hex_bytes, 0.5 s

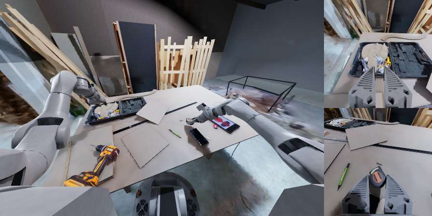R 253 544 615, -43 77 48, 74 -1 67, 63. L -522 407 681, -26 75 62, 92 0 39, 33. Base. Camera 612, 0 55 84, 100 1 0

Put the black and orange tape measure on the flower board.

8B650A8918467FB7BC876800800800800800800B80800800800
